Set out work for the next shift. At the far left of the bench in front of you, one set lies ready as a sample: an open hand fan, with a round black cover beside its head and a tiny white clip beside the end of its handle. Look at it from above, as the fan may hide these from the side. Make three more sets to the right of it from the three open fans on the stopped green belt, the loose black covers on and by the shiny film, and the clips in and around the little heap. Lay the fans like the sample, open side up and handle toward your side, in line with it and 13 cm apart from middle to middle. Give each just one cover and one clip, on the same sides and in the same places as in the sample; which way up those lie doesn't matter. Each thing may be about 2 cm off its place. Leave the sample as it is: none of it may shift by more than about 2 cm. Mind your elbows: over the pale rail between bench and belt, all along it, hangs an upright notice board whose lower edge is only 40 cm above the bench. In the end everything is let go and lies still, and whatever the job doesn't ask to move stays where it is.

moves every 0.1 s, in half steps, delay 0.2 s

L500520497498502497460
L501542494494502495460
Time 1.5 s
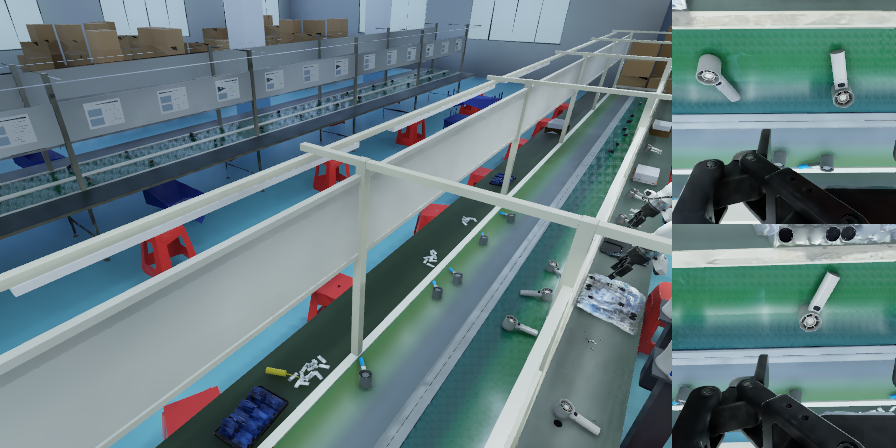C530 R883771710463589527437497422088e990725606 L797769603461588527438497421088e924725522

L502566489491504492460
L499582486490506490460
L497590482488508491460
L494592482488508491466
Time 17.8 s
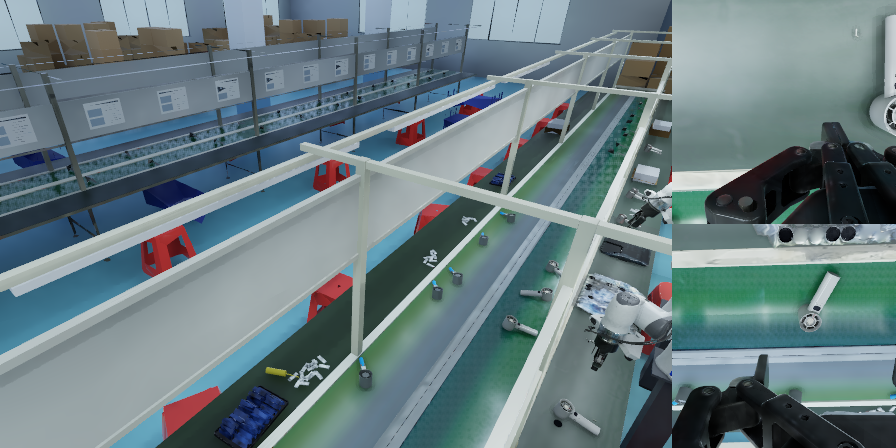C530 R883771710463589527437497422088e990725606 L752821519498600499435498424002e854701554

L451466426504498495498
L453468428
L456472433
L464478447
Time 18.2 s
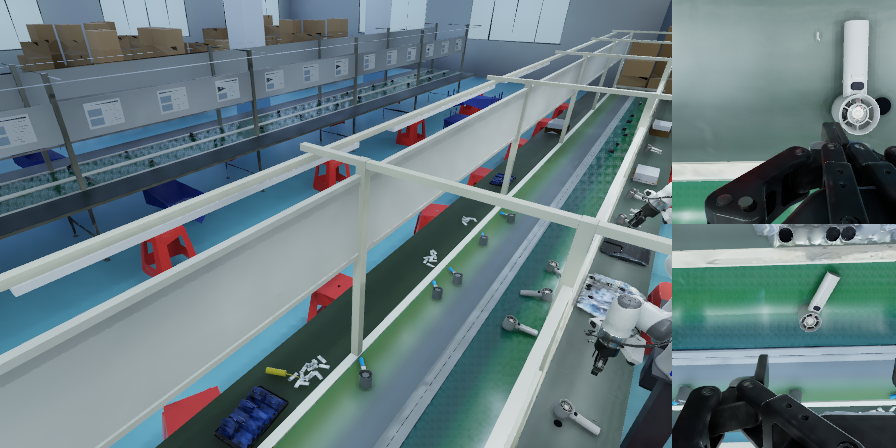C530 R883771710463589527437497422088e990725606 L744815509498600499437498423002e847704556

L472482456504500495498
L476486465
L480488470
L483490475506502498498
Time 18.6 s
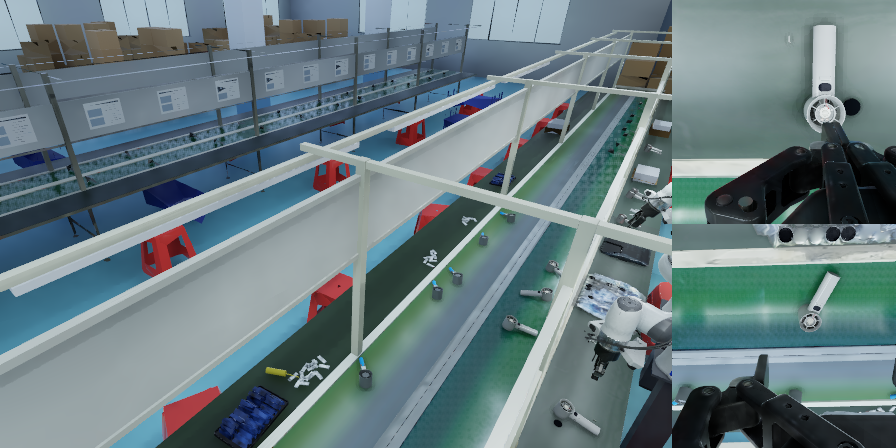C530 R883771710463589527437497422088e990725606 L739811501498600498438497422002e840707557

L486492478506502498498
L492494486506502498498
L493494488506502498498
L493494490506502498498
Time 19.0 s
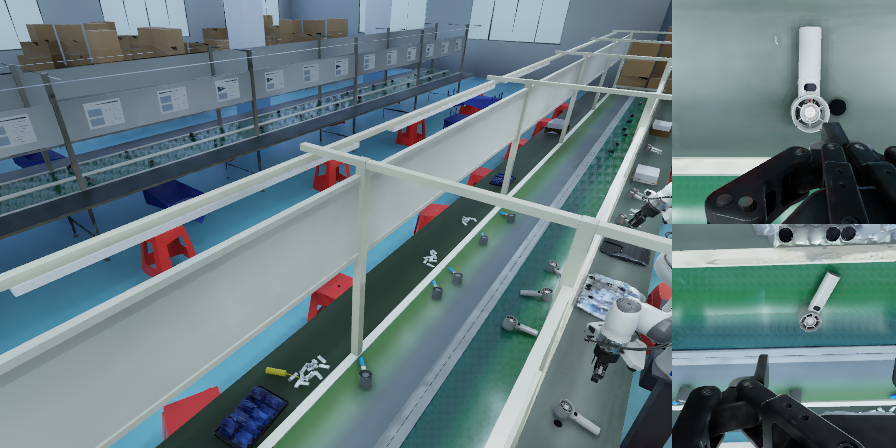C530 R883771710463589527437497422088e990725606 L736810497499600497439497421002e837708557

L492494489508504497498
L493494488509504498498
L496498491509504498498
L498500494507502500498
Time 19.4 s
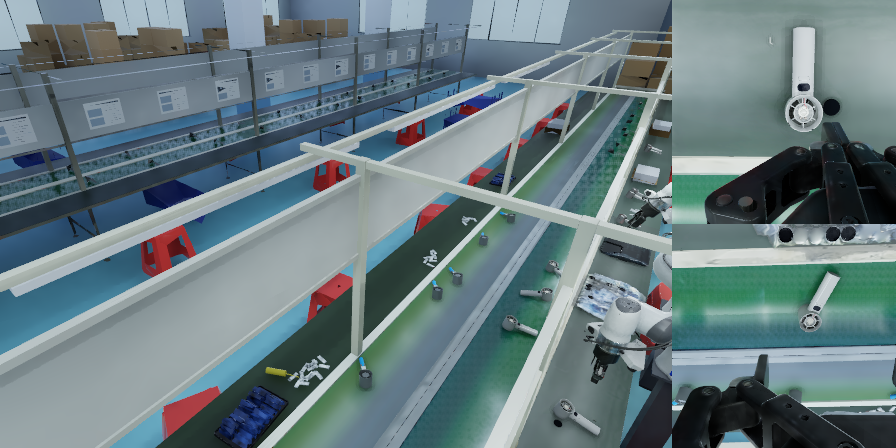C530 R883771710463589527437497422088e990725606 L735809495499600497439497421002e835709557

L502500499506502498498
L501500502506504498498
L502500503507504500498
L504500502507504500498
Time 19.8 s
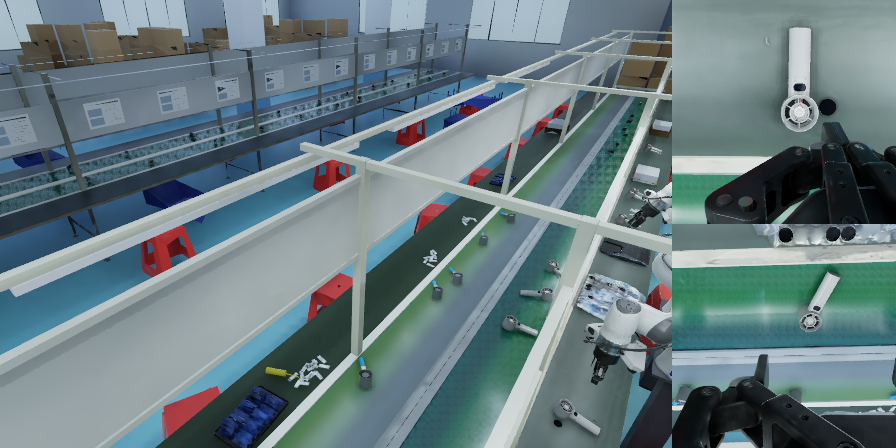C530 R883771710463589527437497422088e990725606 L734808494499600497439497421002e834710557

L503500500506502498498
hold
hold
hold
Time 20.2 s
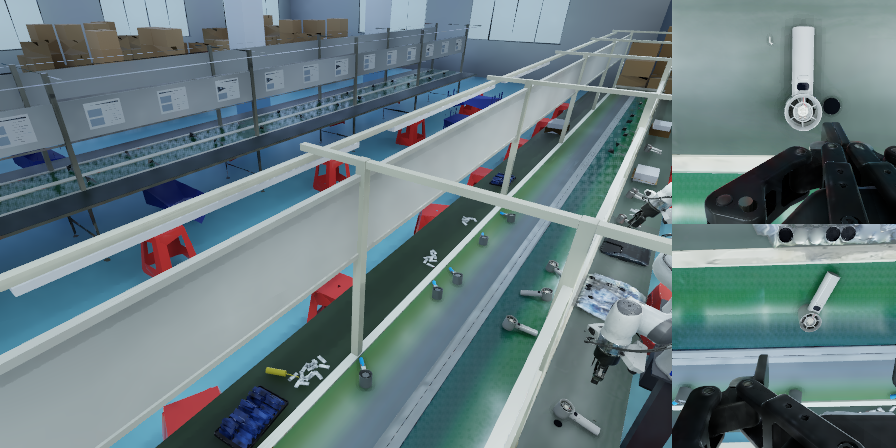C530 R883771710463589527437497422088e990725606 L734808494500600499438499421002e834710556

hold
hold
hold
hold
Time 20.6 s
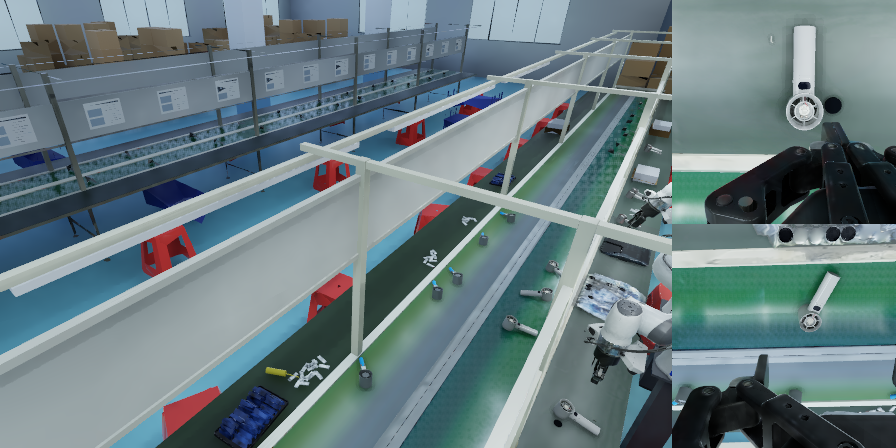C530 R883771710463589527437497422088e990725606 L734808495500600500438500422002e833711556

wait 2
L513514507
L525528516
L541546527501500502498
L554560537
L560566545
L564566551500502507498
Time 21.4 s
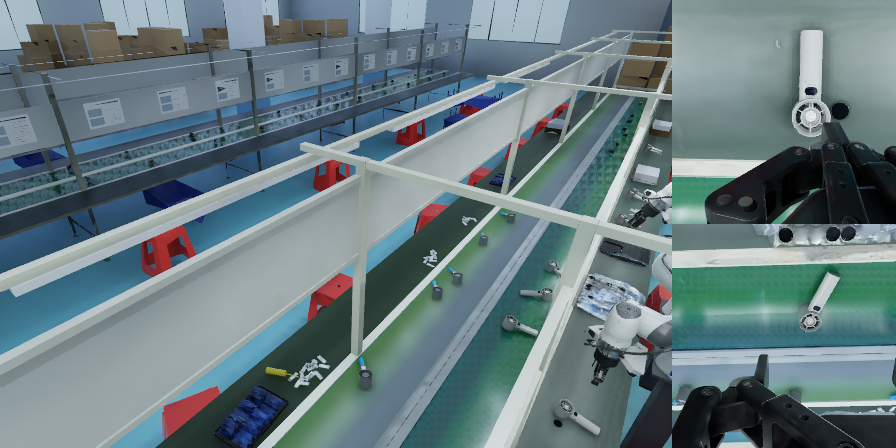C530 R883771710463589527437497422088e990725606 L737812496502600501438502421002e833710556

L567562552500502507498
L570560552500500507498
L570558552500500507498
L570558552500500507498
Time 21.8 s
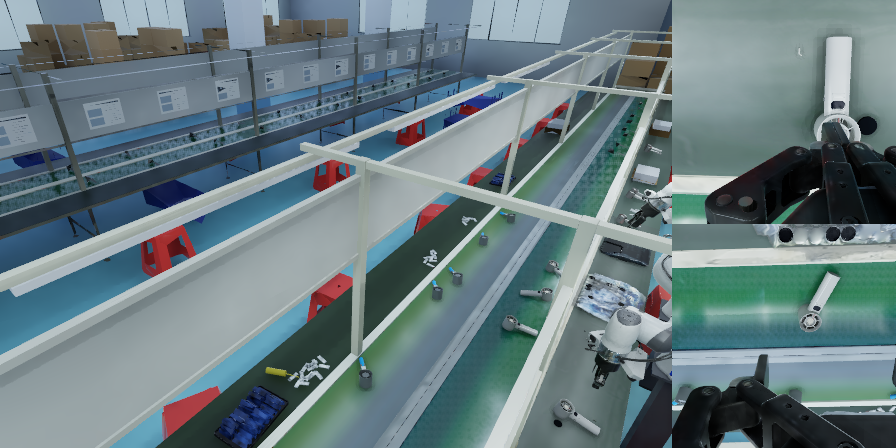C530 R883771710463589527437497422088e990725606 L743822500502600502438503422002e836709557

L570558552500502507498
L568560553499502508498
L568560553499502508498
L568560556499502508498
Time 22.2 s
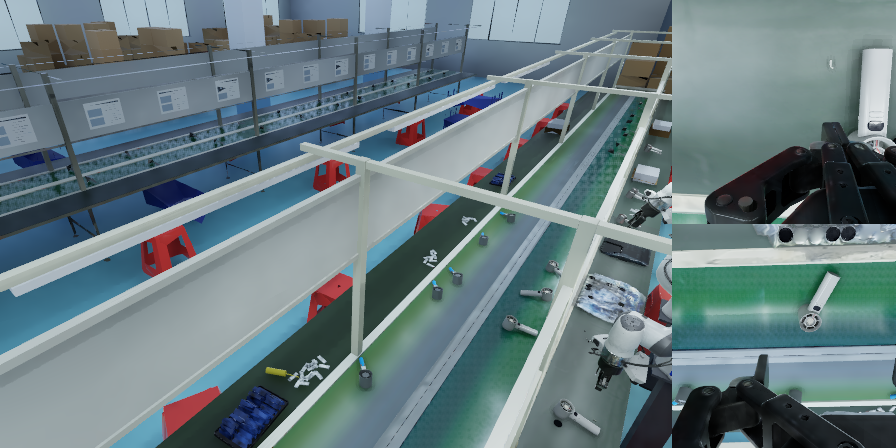C530 R883771710463589527437497422088e990725606 L752833506502600503438504422002e840707556

L568558556500502507498
L565558556500500507498
L562558555502500509498
L562558555502500509498
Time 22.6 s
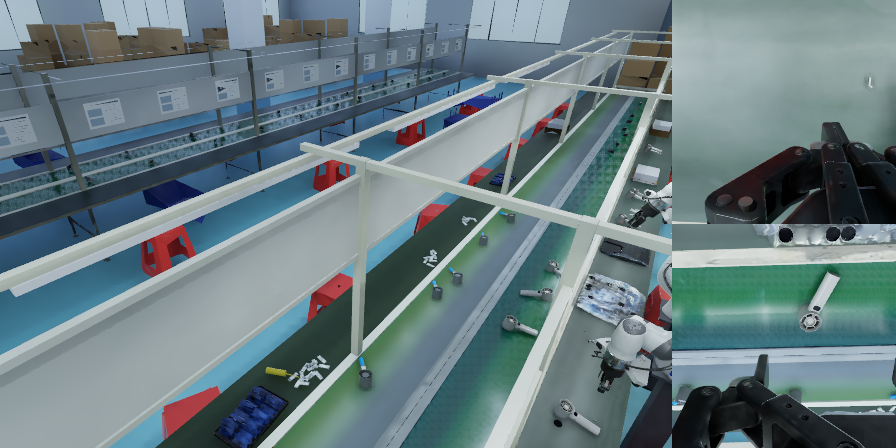C530 R883771710463589527437497422088e990725606 L761843512502600503438504422002e842706557

L561558554502502509498
L556554548502502509498
L545542536502502509498
L534540525499502508498
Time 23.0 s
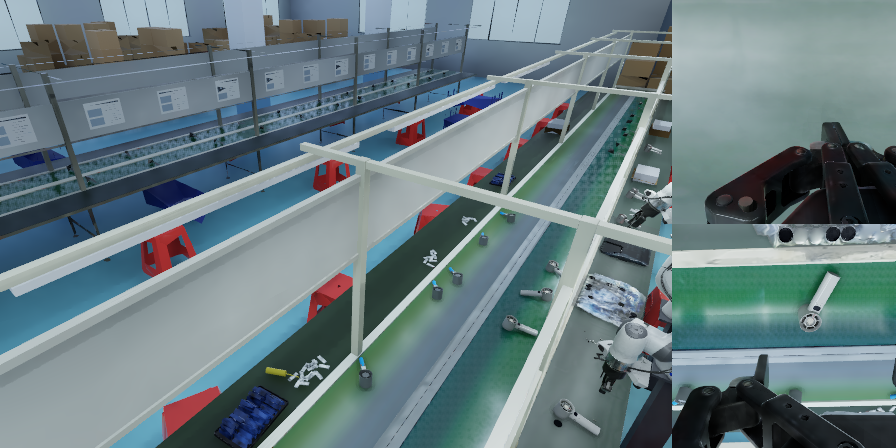C530 R883771710463589527437497422088e990725606 L768851517501600504438504422002e842706557

L524536512498502507498
L519536505496502505498
L518534501495502504498
L517530499495502504498
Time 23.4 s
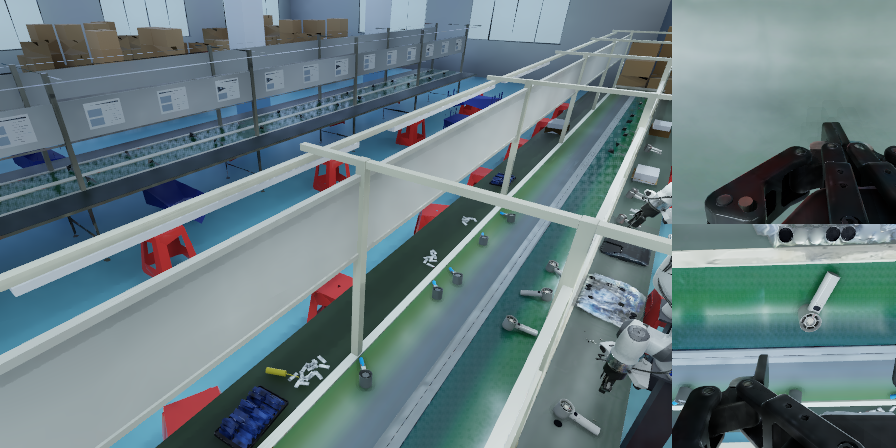C530 R883771710463589527437497422088e990725606 L773857523499600507438505422002e841706558

L515522496494502505498
L512518496494500505498
L512518496494500505498
L512520496495500504498
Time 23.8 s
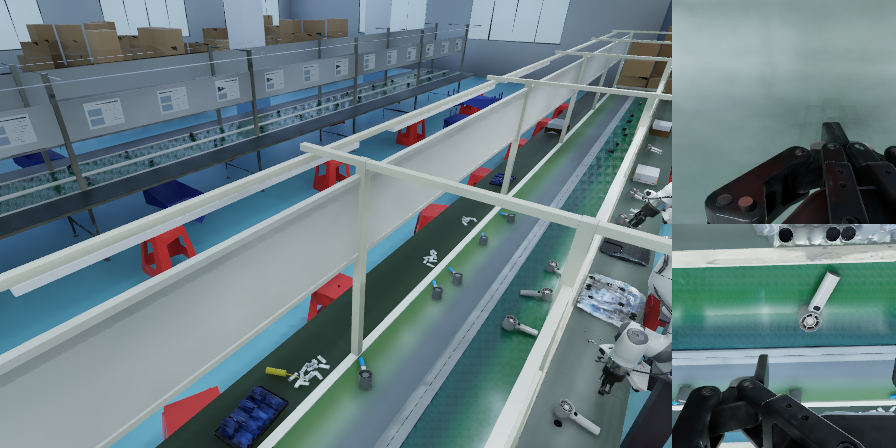C530 R883771710463589527437497422088e990725606 L774861524499600507438505422002e838708559

L511518494494502502498
L510514493494502502498
L507508492494502502498
L504504492494500505498
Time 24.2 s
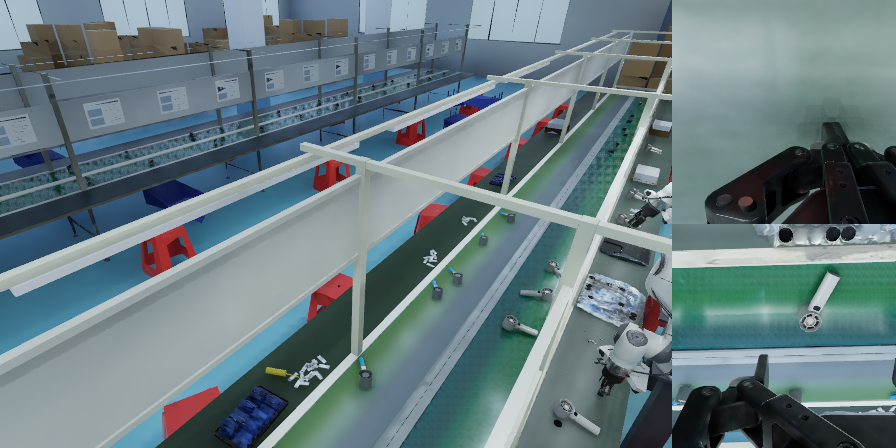C530 R883771710463589527437497422088e990725606 L775864524499600507438505422002e836709559

L504502492494500505498
L504500492494502505498
L504500492495502504498
L508500494
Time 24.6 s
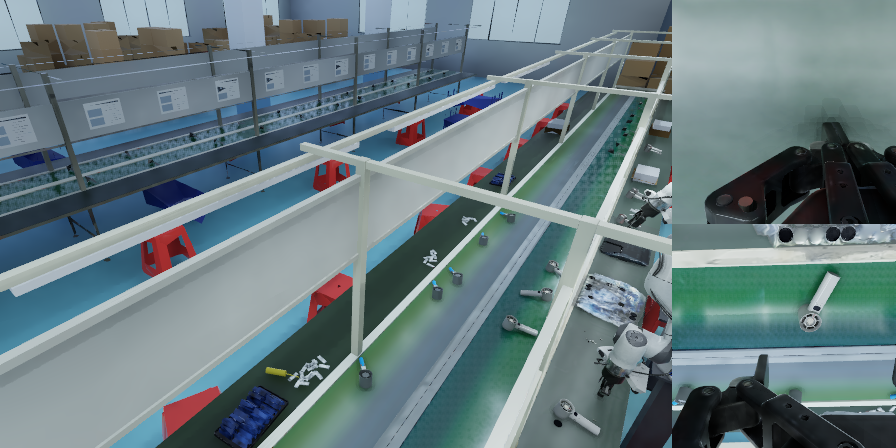C530 R883771710463589527437497422088e990725606 L775865524499600507438505422002e835709559

L509500498
L508500501
L505498504
L502498503
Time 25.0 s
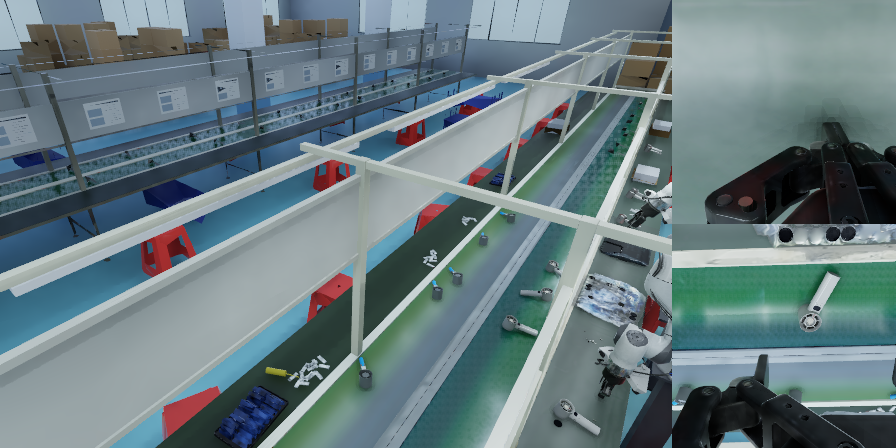C530 R883771710463589527437497422088e990725606 L775865523498600505437502422002e835709559

L500496503
L498496501
L498496501
L498496501
L498496501
L500496503
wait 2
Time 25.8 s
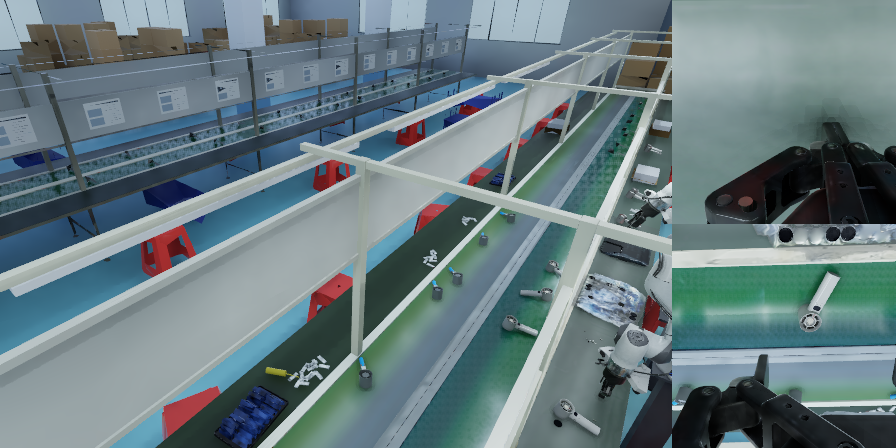C530 R883771710463589527437497422088e990725606 L775865523498600505437502422002e835709559

hold
hold
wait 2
L500500500500500500520
L500498500500500500520
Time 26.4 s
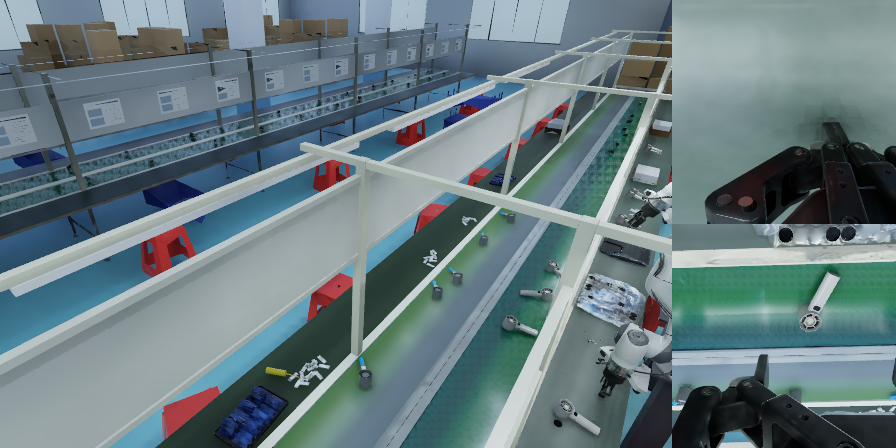C530 R883771710463589527437497422088e990725606 L775865523497600505437502422002e835709559

L500498500500500500518
L500498500500500500509
L502478503
L505458506
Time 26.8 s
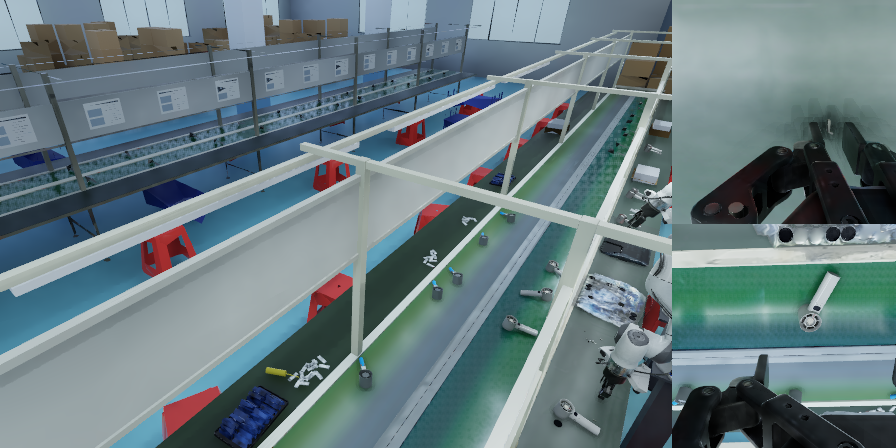C530 R883771710463589527437497422088e990725606 L775865523497600505437502422022e836709559

L514456532499502498500
L526460561499502496500
L538474586
L544486597501502494500
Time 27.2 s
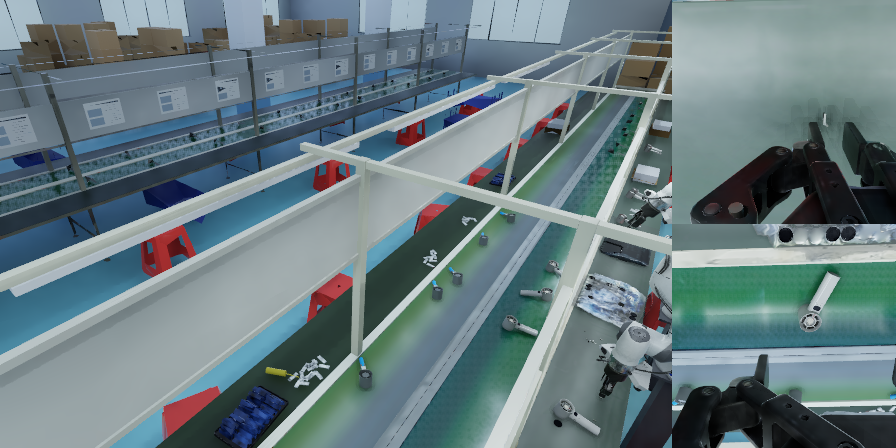C530 R883771710463589527437497422088e990725606 L775861523497600504436501423022e839707559

L546492596498502494500
L544494590
L540492585494500499500
L537492585494502499500
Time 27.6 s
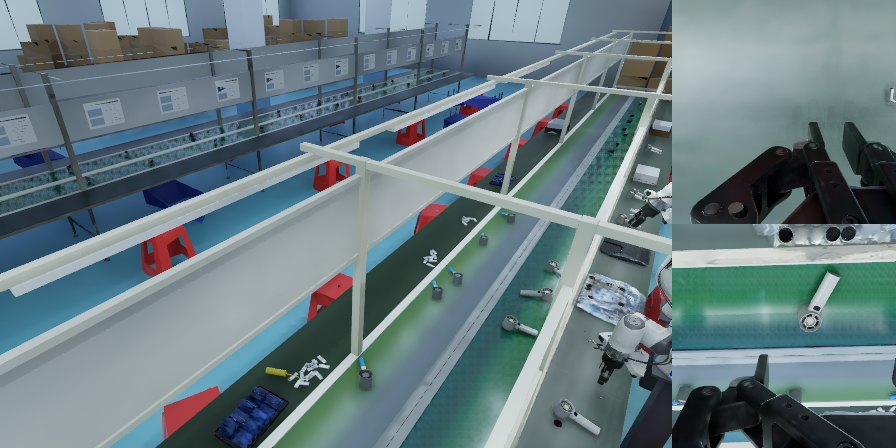C530 R883771710463589527437497422088e990725606 L780859536500600505434503425022e847703559

L537492585
L536492586497502500500
L534494587
L534494590496502501500
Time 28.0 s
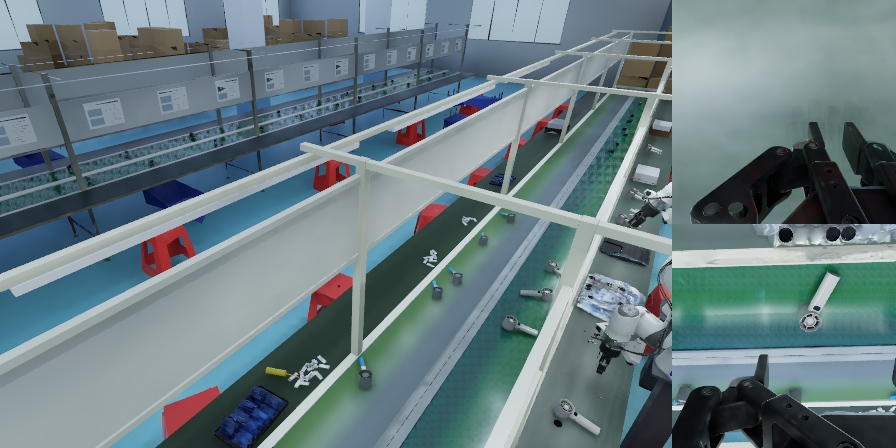C530 R883771710463589527437497422088e990725606 L787858549503600502432504427022e853701559

L534496590
L534496590494502499500
L534496590
L534496590496502498500
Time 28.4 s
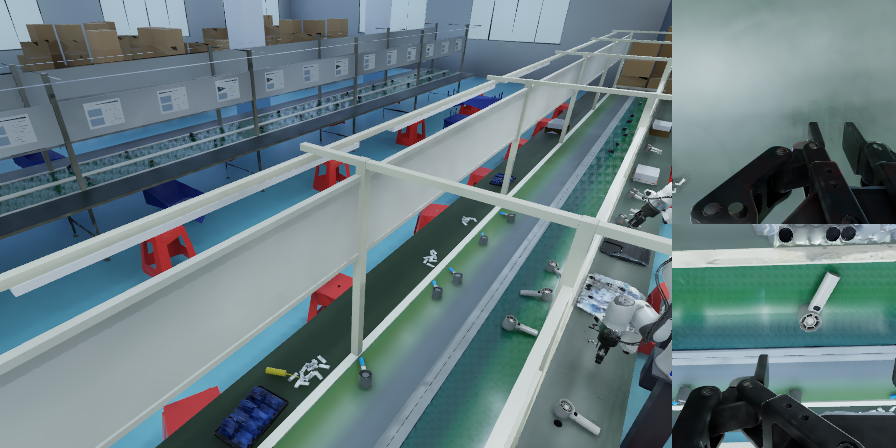C530 R883771710463589527437497422088e990725606 L792857563504600501430504429022e858700558

L534496590
L535496589496502498500
L538498589495502496500
L540498588495502496500
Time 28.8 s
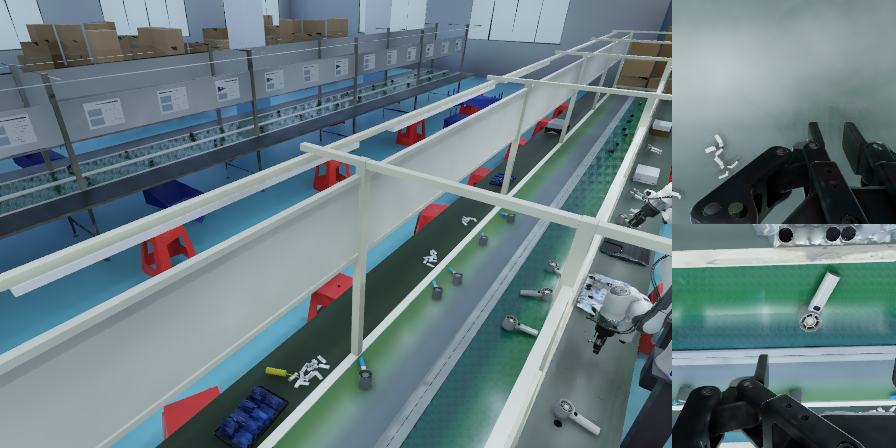C530 R883771710463589527437497422088e990725606 L798857578504600500428503431022e861699560

L544498587496502495500
L549498584496502495500
L557500578
L559502568499500498500
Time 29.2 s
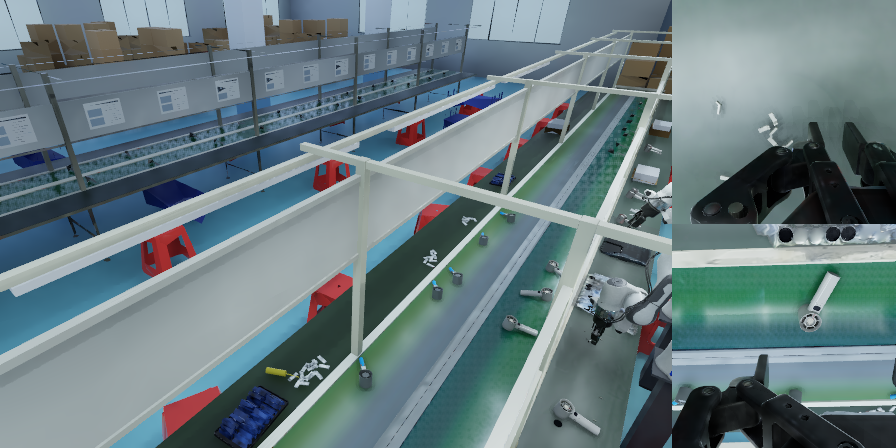C530 R883771710463589527437497422088e990725606 L803857591504600499425502433022e862699562

L553502553
L547502542
L540502532501496502500
L535502529502496503500
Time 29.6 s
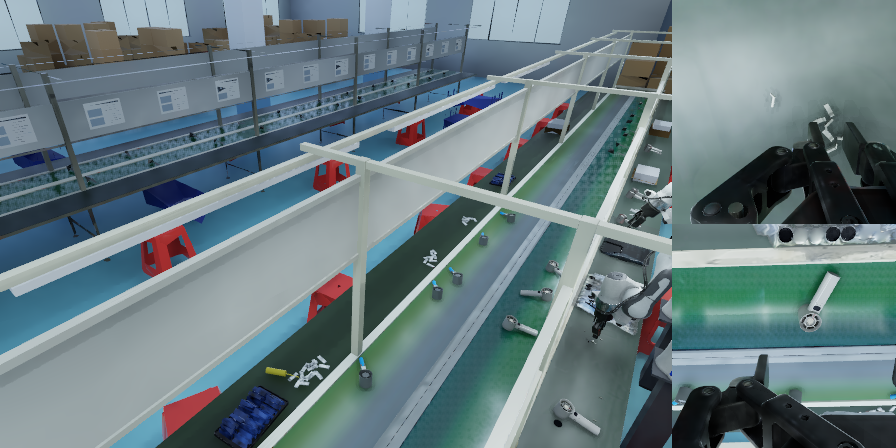C530 R883771710463589527437497422088e990725606 L810857600505600498424502436022e864699564

L532504526504496505500
L528504524504496505500
L520502520
L519502518
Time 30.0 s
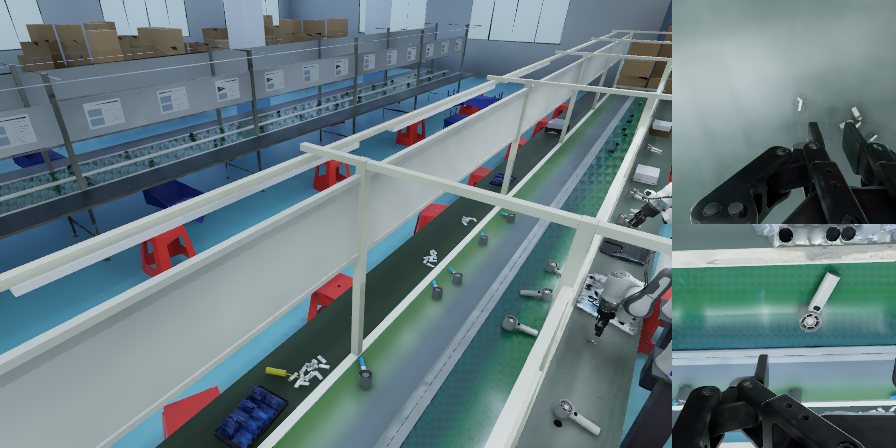C530 R883771710463589527437497422088e990725606 L816857603504600498423502436022e866699564

L516502518
L519502518502496503500
L520502520502496503500
L518502517
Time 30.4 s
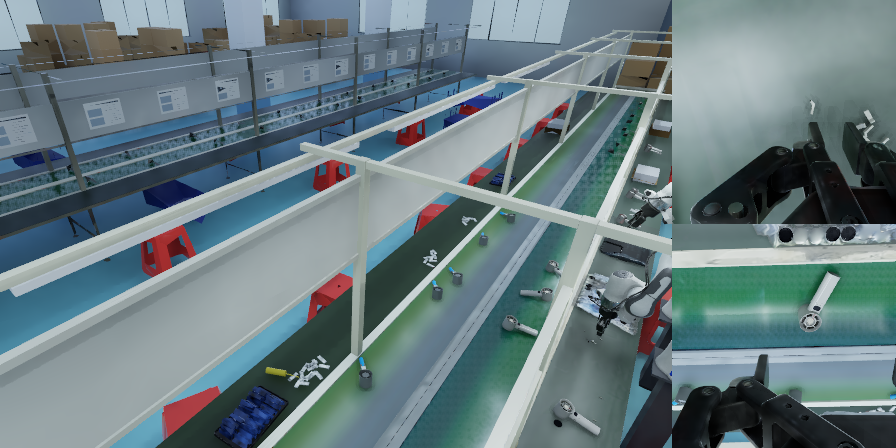C530 R883771710463589527437497422088e990725606 L818858605503600499423501437022e866699564

L513502513
L507500512
L504500512
L504500512
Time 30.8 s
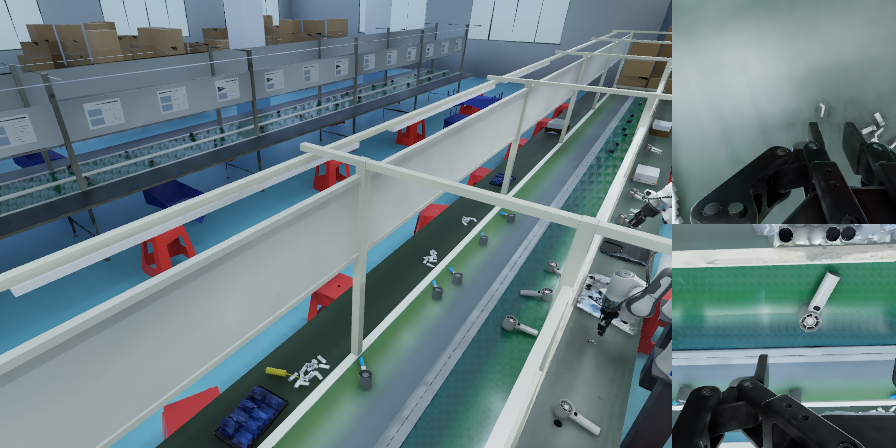C530 R883771710463589527437497422088e990725606 L820858605502600499422501437022e867699564

L504500512
L504500509
L502502506
hold
